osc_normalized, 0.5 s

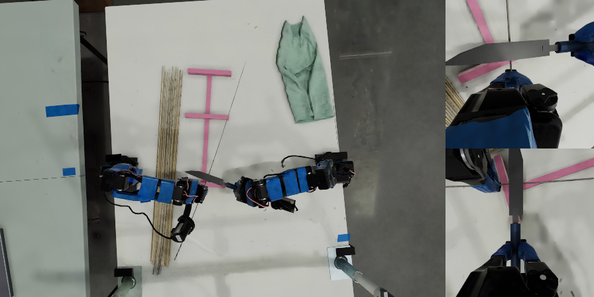R -45 -31 94, -4 27 -96, 93 -35 -14, 15. L -57 65 80, -6 -33 -94, -36 -87 32, 2. Camera 27 24 809, 6 -1 -100, -2 -100 1

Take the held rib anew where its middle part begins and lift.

[-0.021, 0.003, -0.018, 0.004, 0.007, 0.001, 1.00, 0.000, 0.000, 0.000, 0.000, 0.000, 0.000, 1.00]
